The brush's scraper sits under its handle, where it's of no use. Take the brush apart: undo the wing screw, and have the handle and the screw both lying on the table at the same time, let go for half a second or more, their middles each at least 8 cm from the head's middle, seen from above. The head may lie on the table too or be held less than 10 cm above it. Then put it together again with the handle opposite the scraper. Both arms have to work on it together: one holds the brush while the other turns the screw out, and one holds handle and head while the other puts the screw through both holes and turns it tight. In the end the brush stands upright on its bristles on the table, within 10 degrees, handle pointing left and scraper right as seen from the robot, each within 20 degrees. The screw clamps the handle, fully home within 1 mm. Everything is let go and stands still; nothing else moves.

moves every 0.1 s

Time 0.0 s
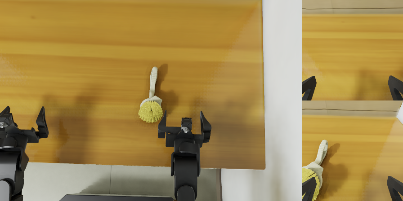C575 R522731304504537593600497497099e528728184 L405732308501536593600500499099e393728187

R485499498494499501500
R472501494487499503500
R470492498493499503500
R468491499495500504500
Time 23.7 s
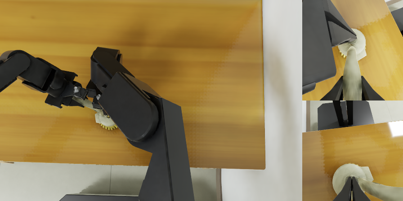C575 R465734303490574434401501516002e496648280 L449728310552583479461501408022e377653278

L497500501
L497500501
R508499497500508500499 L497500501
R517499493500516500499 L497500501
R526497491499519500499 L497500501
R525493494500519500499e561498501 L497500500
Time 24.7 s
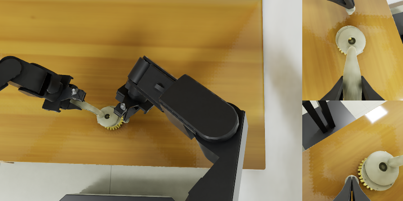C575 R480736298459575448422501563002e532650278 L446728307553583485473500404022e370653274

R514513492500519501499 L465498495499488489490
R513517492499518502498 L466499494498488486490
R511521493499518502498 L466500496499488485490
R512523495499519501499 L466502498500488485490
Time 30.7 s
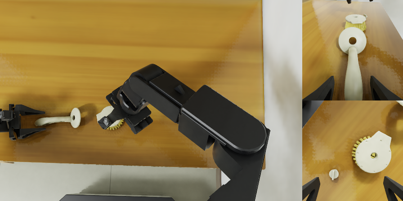C575 R478736301477596484436497577089e541655275 L415748301595529511511500401049e349676251

R472505503509492489500
R473505502507493491500
R478503504505495493500
R486501505503498496500
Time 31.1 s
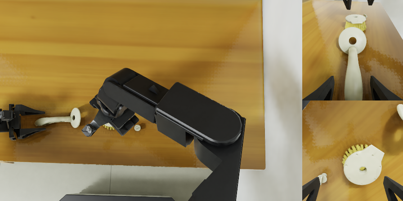C575 R470738301490599492429499570089e531654278 L415748301595529511511500401049e349676251

R490501506503499497500
R491502505503499496500e482493505
R486502504503498496500e478492506
R486501505504497495500
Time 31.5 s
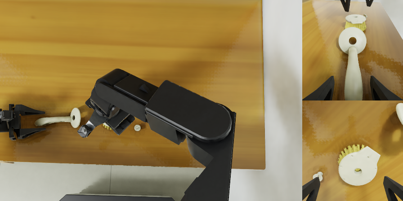C575 R468739302496600496427500568089e526652280 L415748301595529511511500401049e349676251

R487502505504498496500
R488503504503498496500
R490502504502499498500
R492500503
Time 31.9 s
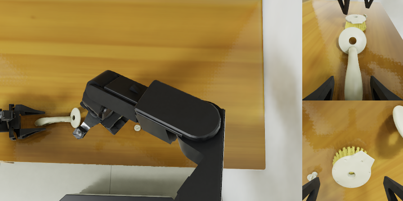C575 R465740302500600499425501566089e522652280 L415748301595529511511500401049e349676251

R496500503
R496500503
R496500503
R496500503
R496500502
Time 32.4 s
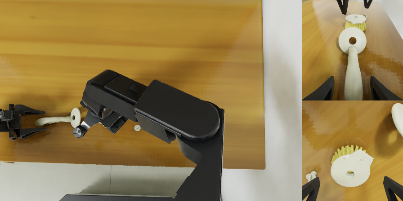C575 R465740303500600499426501567089e521652280 L415748301595529511511500401049e349676251

R496500501
R498499501
hold
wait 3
R504511501500498500500
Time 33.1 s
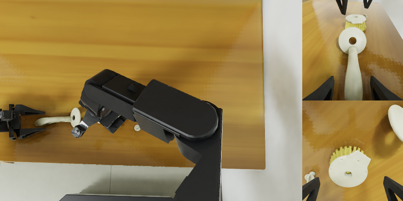C575 R464740304499600500425500566089e520652280 L415748301595529511511500401049e349676251

R508523501500497500500
R508527499
R505528493
R502516495499499499466
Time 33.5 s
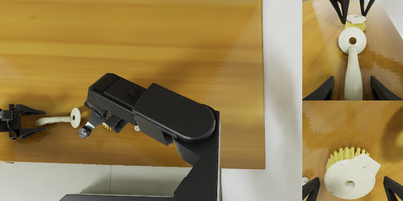C575 R467747304500600500424500565083e520655280 L415748301595529511511500401049e349676251

R500506497500499500466
R500502498500499500478
R500502498500499500490
R500502497500499500490
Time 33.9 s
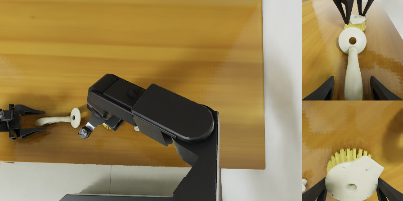C575 R467748305500600500424500565066e519656280 L415748301595529511511500401049e349676251

R500502497500500500490
R500499498500508500490
R500495497499516500490
R500497498499524502490
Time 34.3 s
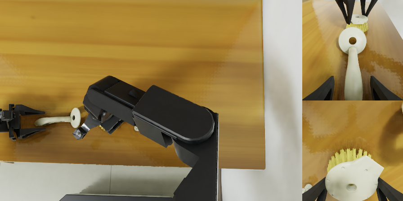C575 R464747303501600501433500574065e520658279 L415748301595529511511500401049e349676251

R507499504500531501490
R511502504499533500490
R509503501499532500490
R505501499499531501490
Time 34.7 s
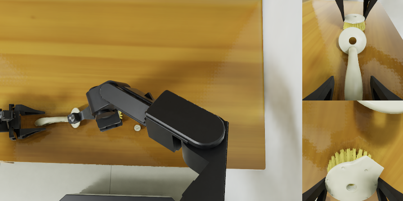C575 R466747305502600501474499597065e526663277 L415748301595529511511500401049e349676251

R504500497499530502490
R501500495499529502490
R501499494499529502490
R500498494499529502490
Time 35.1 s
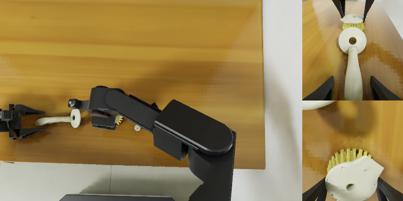C575 R466747305502600502519498598065e531670274 L415748301595529511511500401049e349676251

R501498495499529502490
R500498495499529502490
R500498495499529503490
R500499495499529503490
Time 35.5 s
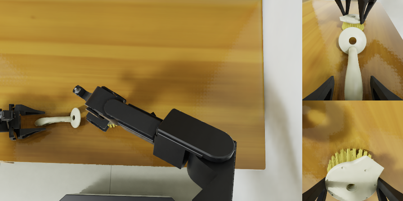C575 R466747305502600502559497580065e533676271 L415748301595529511511500401049e349676251

R501499495498529502490e501505497
R500498496499529502490e498501500
R499497497500528500490
R497497496500528501490
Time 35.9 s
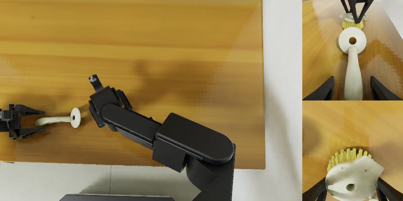C575 R470747306503600502589497545065e532678270 L415748301595529511511500401049e349676251

R491499494499527502490
R489498493499527503490e487506500
R491498496500528502490e486503502
R494497497500528501490
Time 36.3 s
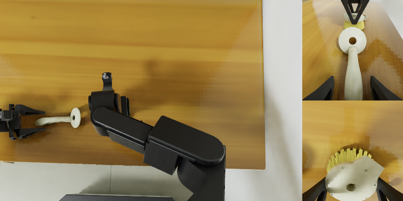C575 R469747305503600502600497503065e528682269 L415748301595529511511500401049e349676251

R493498497499529502490
R492500497499530503490
R496502499499530502490
R497504499499526502490
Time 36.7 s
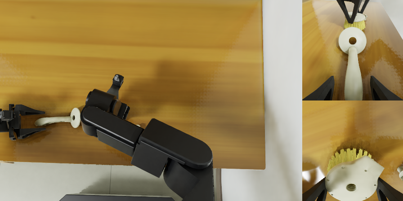C575 R467747304501600502593499463065e522687267 L415748301595529511511500401049e349676251

R498507500499521501490
R498506499498512501523
R498505497497504501523
R500502500499501500517
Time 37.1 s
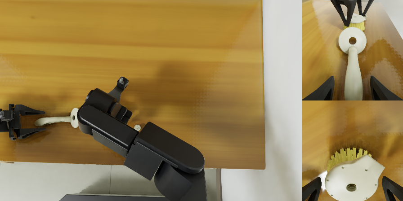C575 R467748304501600501587500450086e519691265 L415748301595529511511500401049e349676251

hold
hold
hold
hold
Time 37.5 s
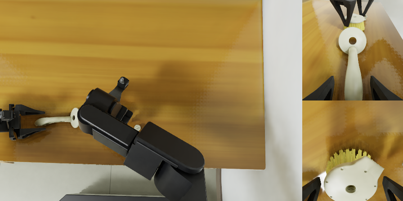C575 R467748304501600501586499450087e519690266 L415748301595529511511500401049e349676251

R499484500500493501500
R500470500500486501500
R503468505503487500500
R508482507504475499500e522468515
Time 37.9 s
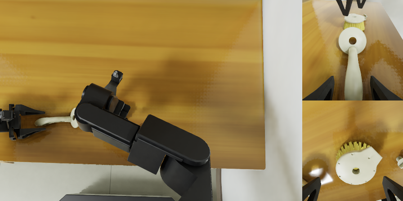C575 R464740305499600500594501466087e522682270 L415748301595529511511500401049e349676251

R505498498500459499500e525471511
R511499499502454497500
R512497502502455498500
R510498500501455499500
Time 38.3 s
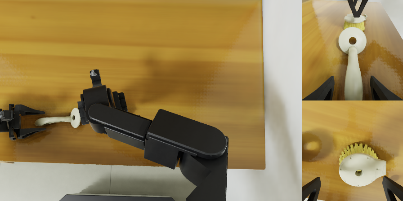C575 R464740305499600500595501531087e529673273 L415748301595529511511500401049e349676251

R510499499501455499500e517469507
R511499499501455498500e513467508
R513497503502455497500
R511500504501456498500 L504503499501500503493
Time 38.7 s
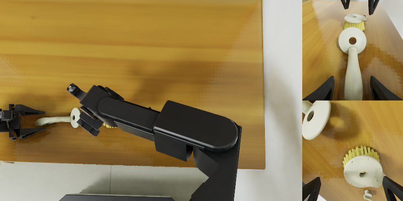C575 R462739302497600499551502586087e532662276 L415748301595530511511500401048e349676251

R514503506501458497500 L508507499502499506493
R516502509502459497500 L508502498501500503495
R513500509502458498500 L505499496
R515499506500474505473 L501501497500500499467
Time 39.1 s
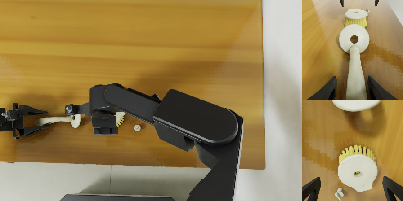C575 R465740302496600499493501600081e531655278 L417749302593534512512503401035e349676250

R516498502497490512473 L501501498500500499467
R524498500495495514484 L501501497499500500481
R533498502495497514500 L501502497499500500489
R529498501496496514500e534507487 L501491497500500500480
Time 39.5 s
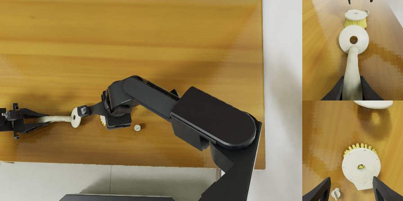C575 R470738301476597491478504597059e539654276 L418749301593534512512503401021e348676250

R526499499495496515500e531510486 L500482497500500502480
R525501498494497516500 L502475495499501507480
R527500501495497514500 L504474494499502513490
R526500501494497514500 L511469494501504515490
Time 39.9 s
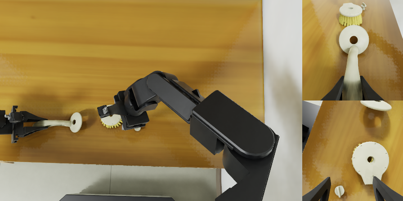C575 R476737299455587479466505594059e548657272 L418745297587549510512500401021e344671247

R525501501494496515500 L514465497502504515490
R524504501494497515471 L514467495501504516490
R524504500494498515471 L512470494500504517490
R523503499494497515482 L511470494501504517490
